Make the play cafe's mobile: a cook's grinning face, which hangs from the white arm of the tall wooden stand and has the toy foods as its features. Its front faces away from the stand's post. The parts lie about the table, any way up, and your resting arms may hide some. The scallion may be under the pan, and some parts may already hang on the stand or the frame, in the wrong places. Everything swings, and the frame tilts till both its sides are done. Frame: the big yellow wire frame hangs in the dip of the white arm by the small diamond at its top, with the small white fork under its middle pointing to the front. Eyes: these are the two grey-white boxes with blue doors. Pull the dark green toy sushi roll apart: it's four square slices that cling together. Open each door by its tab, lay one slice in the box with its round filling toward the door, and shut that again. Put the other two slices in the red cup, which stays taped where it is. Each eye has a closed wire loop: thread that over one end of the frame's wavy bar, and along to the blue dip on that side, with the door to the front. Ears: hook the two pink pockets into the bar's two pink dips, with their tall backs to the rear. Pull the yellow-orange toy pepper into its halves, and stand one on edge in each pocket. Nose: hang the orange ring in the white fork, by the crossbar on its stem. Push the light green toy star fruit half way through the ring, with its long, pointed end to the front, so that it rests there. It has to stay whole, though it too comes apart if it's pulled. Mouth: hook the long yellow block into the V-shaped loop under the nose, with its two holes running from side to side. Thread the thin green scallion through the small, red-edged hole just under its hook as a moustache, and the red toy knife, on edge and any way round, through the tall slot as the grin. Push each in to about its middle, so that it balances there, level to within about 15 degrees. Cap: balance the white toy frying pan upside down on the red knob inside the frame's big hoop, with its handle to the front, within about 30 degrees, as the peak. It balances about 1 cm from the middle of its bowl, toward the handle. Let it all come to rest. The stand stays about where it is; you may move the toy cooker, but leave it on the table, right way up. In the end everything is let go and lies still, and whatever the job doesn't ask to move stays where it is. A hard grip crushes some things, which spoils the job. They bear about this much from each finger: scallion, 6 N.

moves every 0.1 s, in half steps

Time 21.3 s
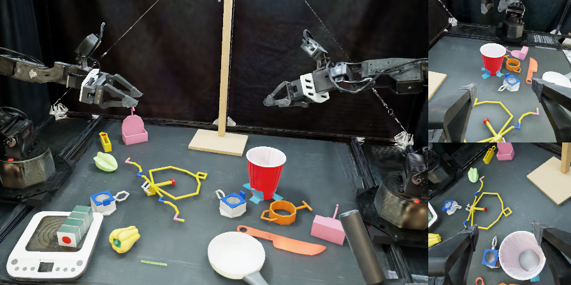C529 R539595472422546541559536572063 L463593467598520499501490401062

L502500503499498503500
L503500505499496505500
L504506500495498519500
L504514495492498530500
L505526497494494538491
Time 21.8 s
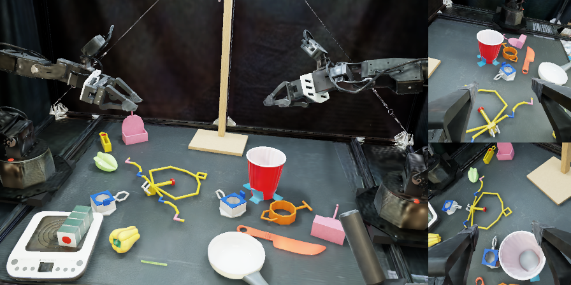C529 R539595472422546541559536572063 L462596466594533497503483402060

L507534500498490540491
L512540500505490541489
L514546501507488540493
L517554502508484537489
L521560500507480535492
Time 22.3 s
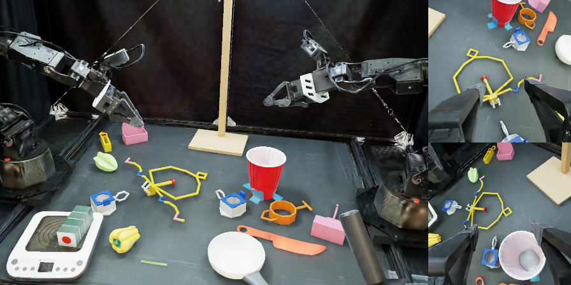C529 R539595472422546541559536572063 L464609465578562507521484404043

L521566497510480529489
L520568495511478523493
L517556493510482517500
L513556490509482516500
L508560491508480514500
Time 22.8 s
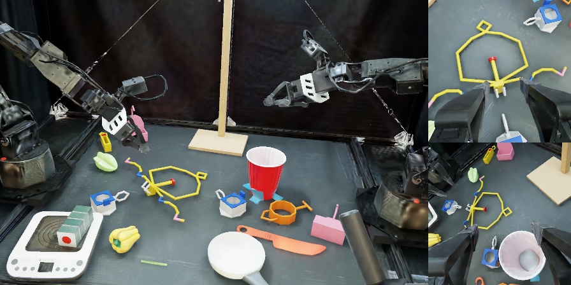C529 R539595472422546541559536572063 L465625463562575522540493409034

L506562490507480512500
L509554495508484507500
L512544500507488505500
L513534502508492502500
L513524502507492500500
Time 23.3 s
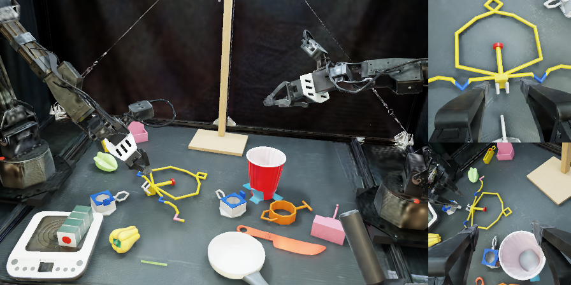C529 R539595472422546541559536572063 L466638462554578532551500414034

L510516501504494500500
L514508504
L516504507
L516504507502498496500
L513504511502496496500
